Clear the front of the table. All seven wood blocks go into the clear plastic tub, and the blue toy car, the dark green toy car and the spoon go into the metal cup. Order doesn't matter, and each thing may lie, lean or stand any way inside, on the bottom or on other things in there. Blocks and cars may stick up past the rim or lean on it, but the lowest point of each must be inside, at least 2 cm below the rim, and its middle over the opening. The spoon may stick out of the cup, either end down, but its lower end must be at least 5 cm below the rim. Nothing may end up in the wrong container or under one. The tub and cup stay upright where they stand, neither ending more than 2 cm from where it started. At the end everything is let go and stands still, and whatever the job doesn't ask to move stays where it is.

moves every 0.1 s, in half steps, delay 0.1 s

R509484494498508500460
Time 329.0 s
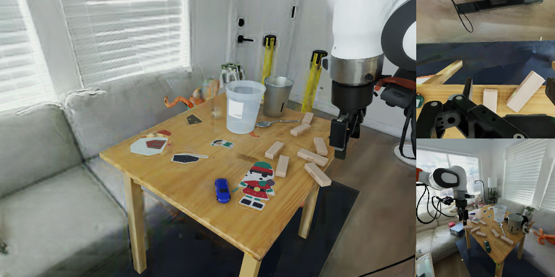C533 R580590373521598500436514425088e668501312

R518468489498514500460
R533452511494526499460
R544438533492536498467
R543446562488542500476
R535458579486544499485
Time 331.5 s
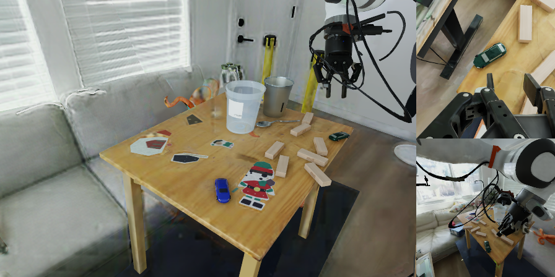C533 R597583437495585448401502512042e637507360

R496498589474534505500
R495498576477530503500
R490510578476530505500
R486518571476528505500
R481520565478526508500
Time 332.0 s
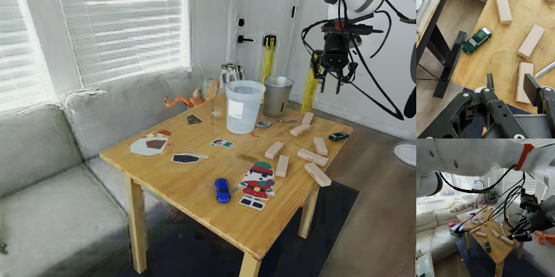C533 R597585450480577440405500531042e634518377

R479524551480524506500
R480522539483520505500
R481516525485516505500
R480508516487514503500
R485500511489510502500
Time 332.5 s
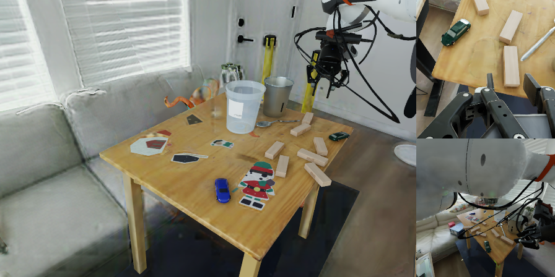C533 R594591458468570436410499544042e635528387

R487498505491506502500
R487498503493504503500
R485500501493504503500
R485502501494504501500
R485502503494504501500
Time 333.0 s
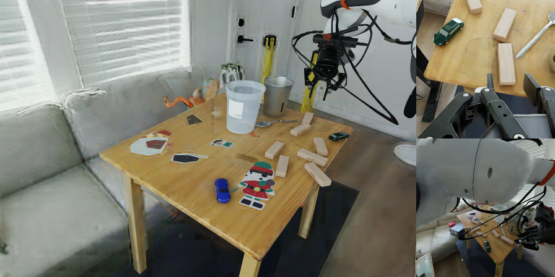C533 R593594459466568436411499546042e635530389

R487498503496504501500
R489494504
R491492504
R493490505
R493492505
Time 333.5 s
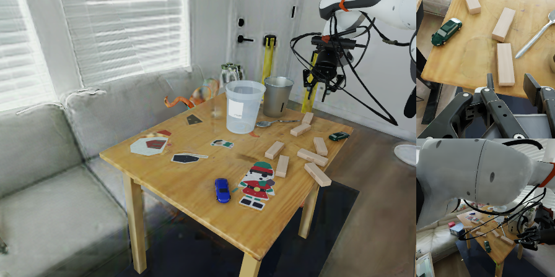C533 R592595459466568435411500546042e635531390

R495492503
R498496502
hold
hold
hold
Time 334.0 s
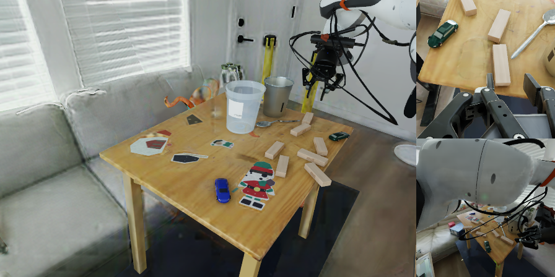C533 R591594460464567435412500548042e635532390

hold
hold
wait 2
R492514488
R486528477500498500500
R482544470
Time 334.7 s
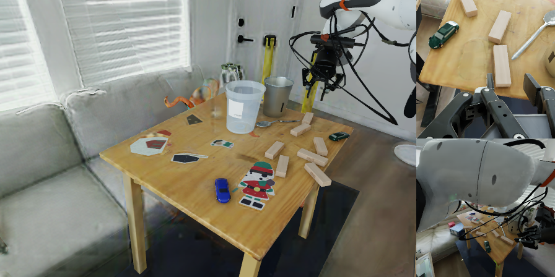C533 R591594459465567434412500548042e635532391

R480550467
R484550470504496501500
R490542471506496501500
R497528477508496502500
R500522482508498500500
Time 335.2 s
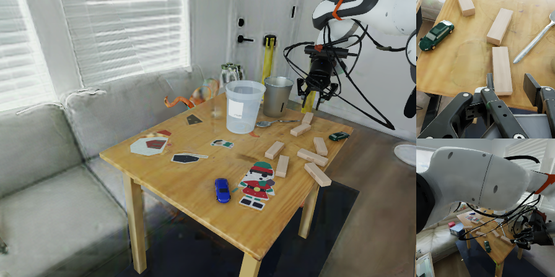C533 R587602455465564432412502547042e633532390

R503520484508498500500
R503522484508498500500
R505524485508498500500
R505524487508498500500
R504522489510496500500
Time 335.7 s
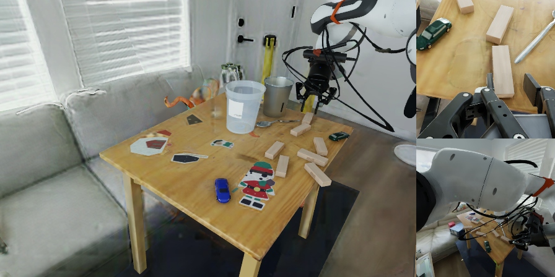C533 R586605454465564431412502547042e632532389

R506516489510496500500
R506512491510496500500
R508510491508496500500
R508508491508496500500
R508508491508498500500
R508508491508498500500
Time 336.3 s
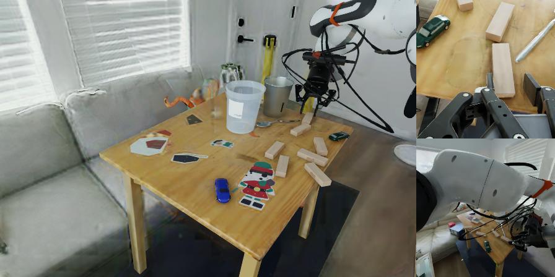C533 R586606454465564432412501547042e632531389

R508508489507498497500
R509508487
R507508487
R506508491
R505508497
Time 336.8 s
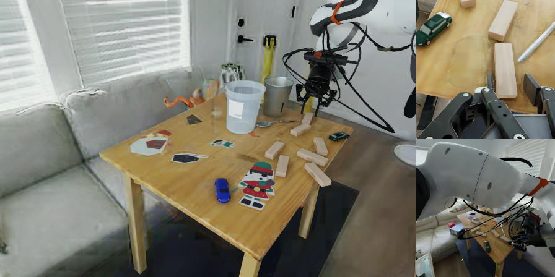C533 R586606453466567434411500546042e632528387

R504506501
R501502504
R501500504
R501498506
R501498506
R501498506
R499498506
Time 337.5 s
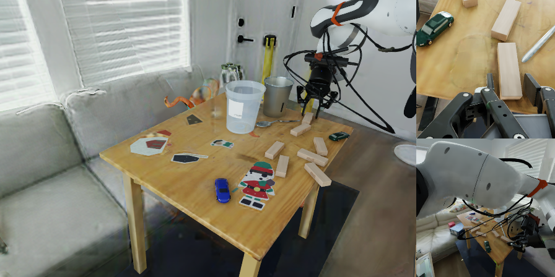C533 R587607452466567434411501546042e632528386

R497498504
R497498504
hold
hold
hold
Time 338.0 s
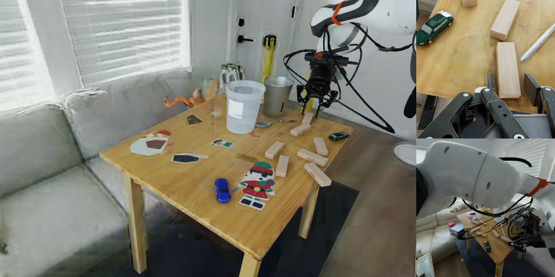C533 R587607453466567434411500546042e632528386

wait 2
R500502500498500502460
R500502500500500502460
R500500498500500502462
R500498498500500502471
R500498498500500502477
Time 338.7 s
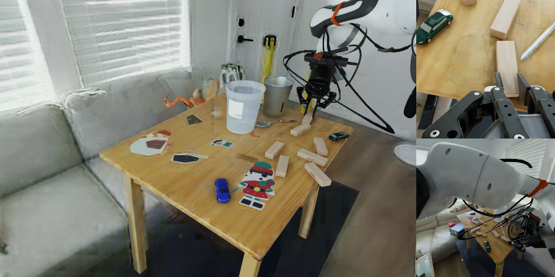C533 R587607453466567434411501546024e632528386

R498498498500500502477
R498498498500500502477
R498498498
R498498498
R498498498
R498498498
R513482495
R526468491
R528436485502496498490
R525408479507492497490
R495382474514486493490
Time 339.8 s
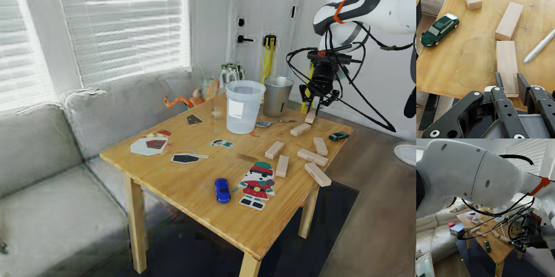C533 R589605452466566433411500546024e632528386

R471370472521482488490
R451366470528480483490
R439370469533480480490
R431376470537480479490
R428382473539482477490
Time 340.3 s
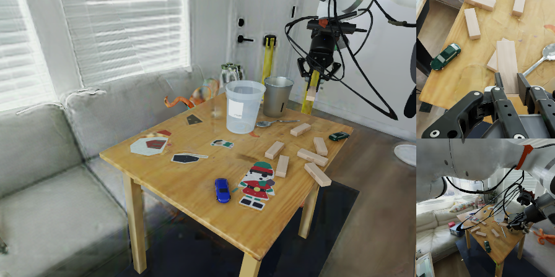C533 R581580448475576440406497534024e631519377

R423396476543484478490
R416408483547484479490
R412432490548488483490
R411450496548490485490
R430468502539494488490
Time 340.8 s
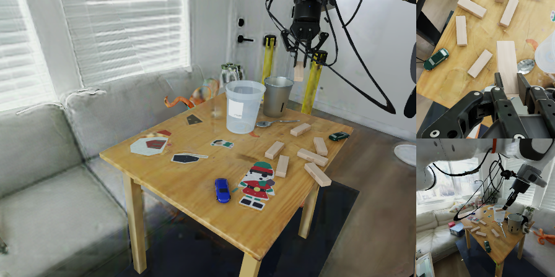C533 R565560442490591459402499521024e626513367

R430480504541494490490
R425484507545494491490
R440488506538496492490
R431490498540494492490
R425494495546492493490
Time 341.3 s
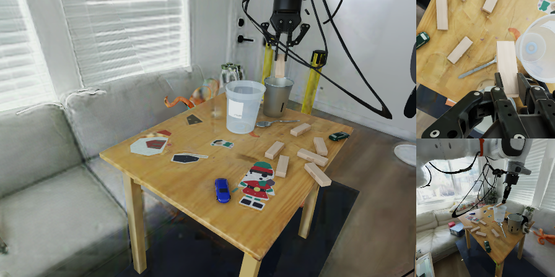C533 R551556441497598480401500514024e622512361

R445498497538496495490
R444502493538494495490
R448502494537494497490
R454502497537496497490
R456502493533496499490
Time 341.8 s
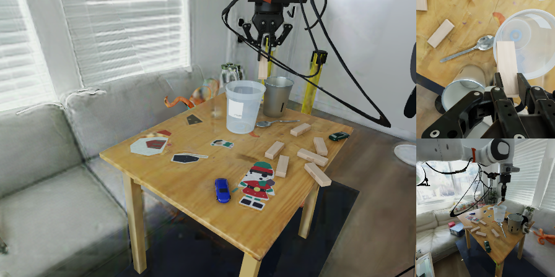C533 R539556440501600501400501509024e620510355

R461502492527496499490
R468500496522498500490
R474500497520498500490
R482498498516500501490
R484496499514500501490
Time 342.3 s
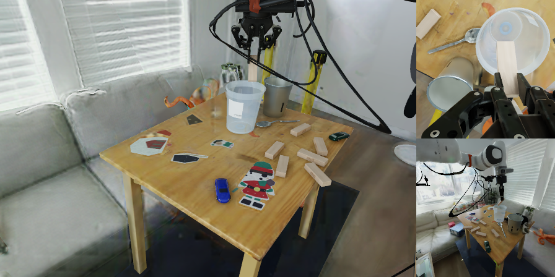C533 R532558439502599512400501507024e619509352

R482496496512500502490
R480494498510500502490
R476496497510500502490
R476496499510500502490
R479496502510500502490
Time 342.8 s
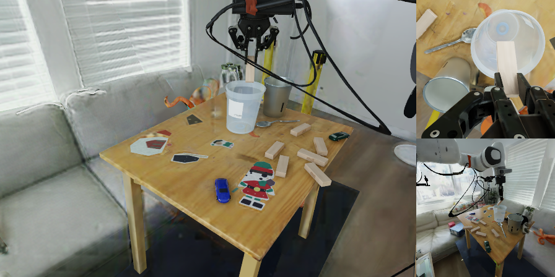C533 R530558438502599513400501507024e619509351

R481496504510500502490
R484496507510500502490
R484496507510502502490
R486496507510502502490
R489498506508500500490
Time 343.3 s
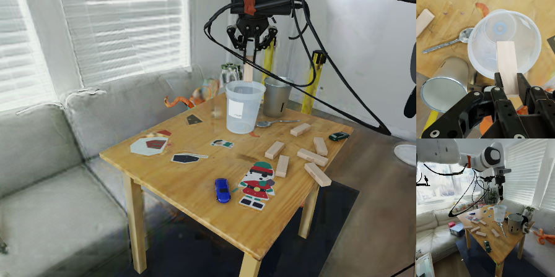C533 R529557438501599515400500507024e619509351

R493502503
hold
hold
hold
hold
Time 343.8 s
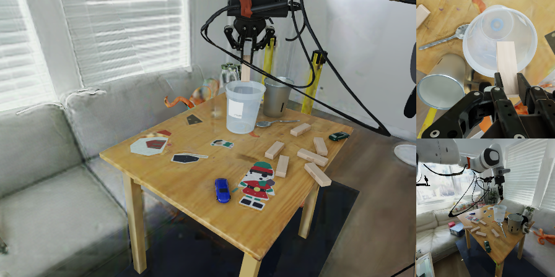C533 R527558439501598518400500507024e618509351

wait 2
R502518498
R502538498
R505566497
R507584493
R510576490
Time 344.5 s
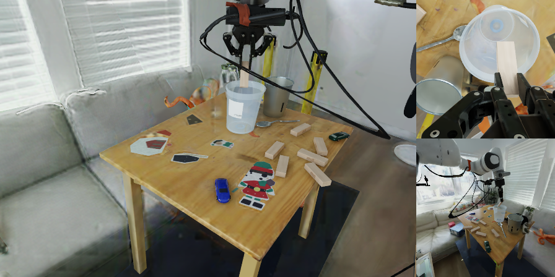C533 R526564439501598518400500506024e618509351

R513572486
R513562484
R513552484
R511544484
R511534484
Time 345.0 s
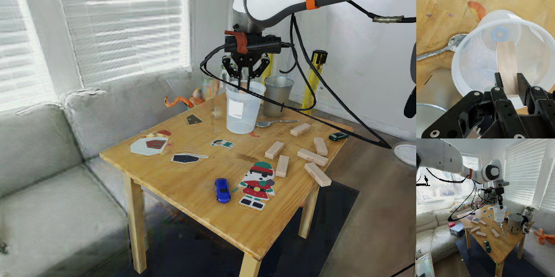C533 R527579439502598518400501507024e619509350

R509526486
R509518487
R508514489
R508512489
R508510491
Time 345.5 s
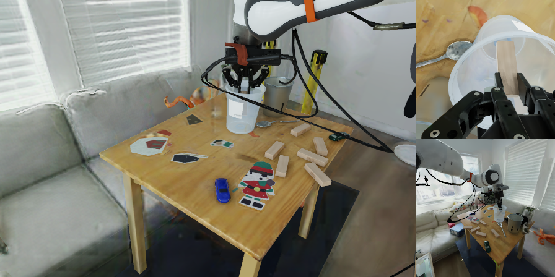C533 R527585439502598517400501506024e619509350

R508510491
R506508491
R506502491
R506498493
R506494493
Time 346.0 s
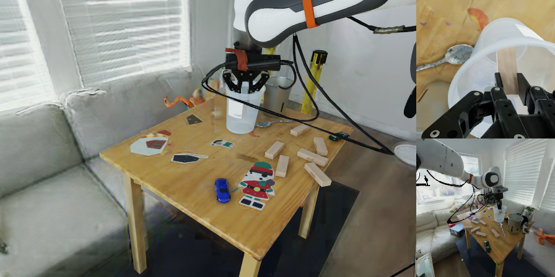C533 R527588438502598517400501506024e619508350

R506492493
R506492493
R506492493
R506492493
R503494495
R503498496
hold
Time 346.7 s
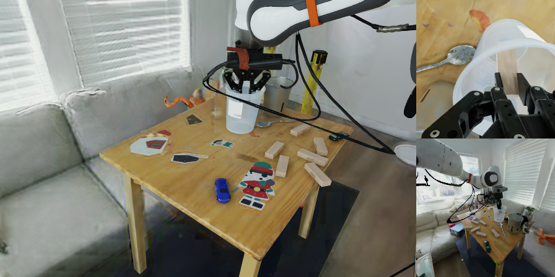C533 R528587437501598518400500507024e620508349

hold
hold
hold
hold
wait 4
R498492502500500500514
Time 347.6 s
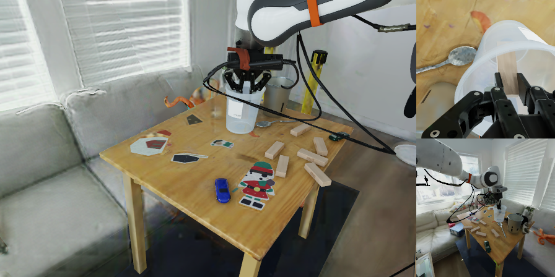C533 R528587437501598518400500507024e621507349

R498486502500500500510
R498458502500500500510
R498434502
R504410499490508500500
R513398495480514498500
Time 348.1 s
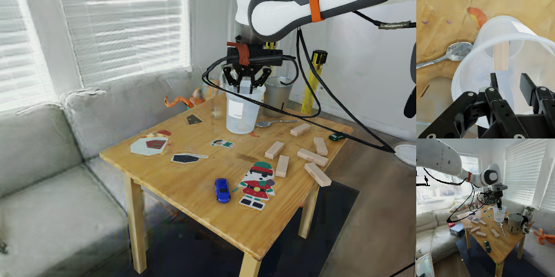C533 R527582438500598519400499507034e621507349

R538410495469522502500
R556426497460526506500
R575458501454530507500
R586478499453530509500
R560490496464522507500
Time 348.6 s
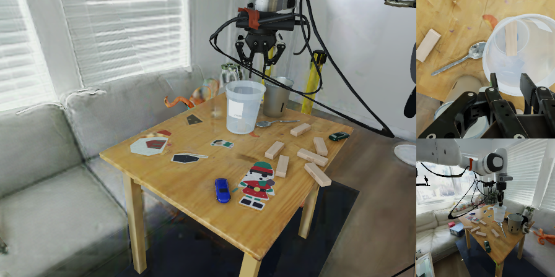C533 R537568438500600502403499522034e623507351

R559496490463520509500
R563496482461522512500
R549494481469516512500
R560498484467520514500
R570506477464522517500
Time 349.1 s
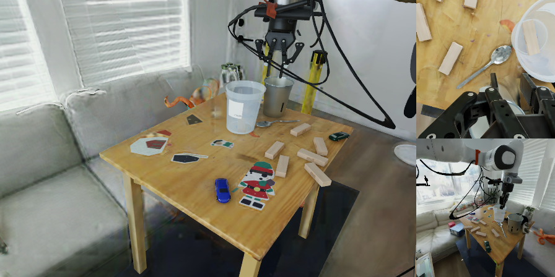C533 R550568440494599485407500537034e627507354

R554506474469516514500
R562514476468520518500
R564522474465522519500
R549518471470516518500
R552526474469518520500
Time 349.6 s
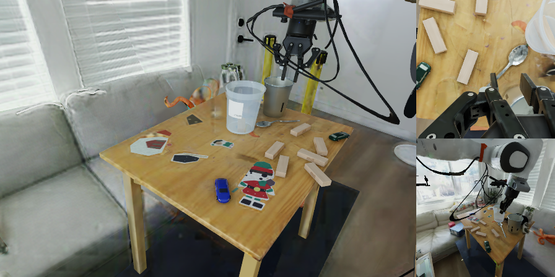C533 R562572440483594471414501551034e632506355

R554534474467520524500
R538524475473514521500
R543534478472516525500
R543540480472520529500
R529528479476516526500
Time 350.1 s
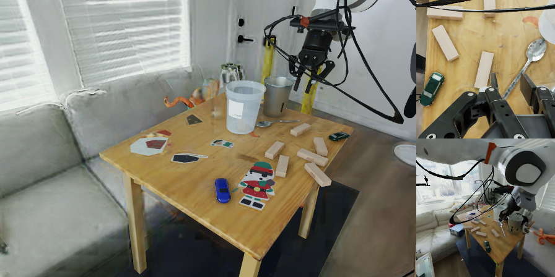C533 R571581439471587459422503562034e636505356

R531532486478518528500
R525532489480518529500
R520532492482518527500
R517530495487516526500
R510526500489514524500
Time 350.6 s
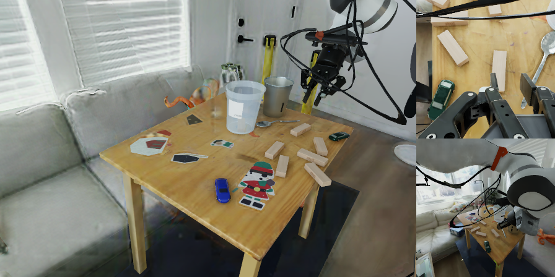C533 R578589437457577452429504570034e639505357

R504520503491512523500
R501516504494512519500
R496508507497508516500
R496506509499506514500
R496506511500504512500
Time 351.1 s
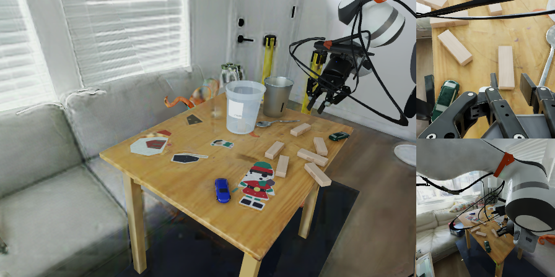C533 R582594435448570451434504575034e640505358

R498508512502504513500
R498510512502502513500
R498508512502502513500
R495502513502502511500
R491498514502502511500
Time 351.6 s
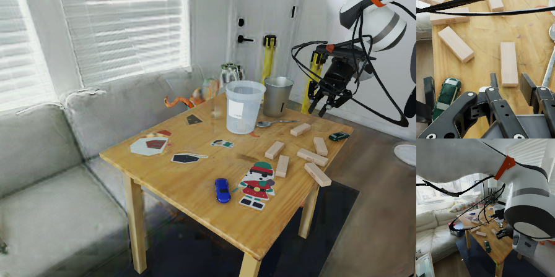C533 R584597435447569451435504576034e641505358

R489494514502502511500
R489494514502502511500
R489494514502502511500
R493496513500502508500
R496498509
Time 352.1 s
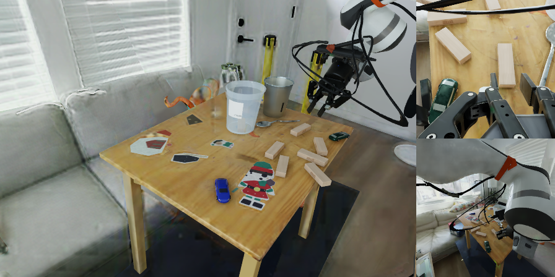C533 R583596436444568452436501577034e641505358

R499498506
R499498504
R498498502
R498496502
hold
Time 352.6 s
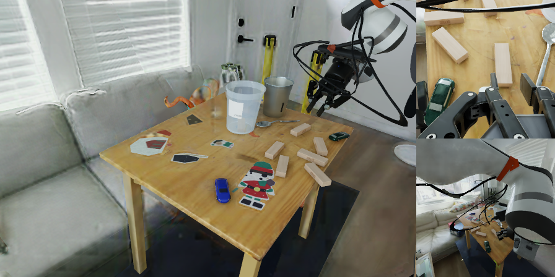C533 R582597437442567452436500577034e641505359

hold
hold
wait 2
R490510488498500498509
R482520480500500498509
R474532476500500500506
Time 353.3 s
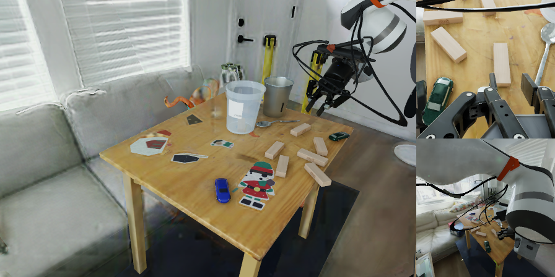C533 R582597437443567452436500577040e640506359

R474538476
R478540479502504498500
R483536484
R488528487
R492524490
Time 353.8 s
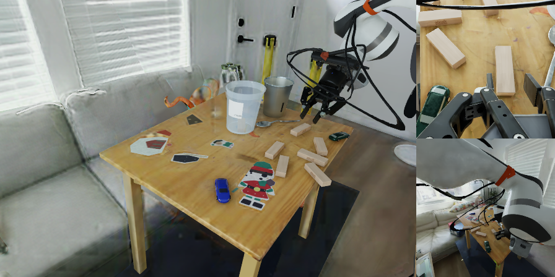C533 R578602434443566451436502576043e639506360

R493522493
R493524493
R493522493
R493522493
R495522495
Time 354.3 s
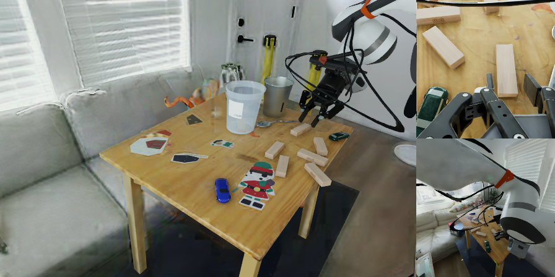C533 R577604433443566451436502577043e638506360

R497518495
R496514497
R496510497
R496508497
R496508497
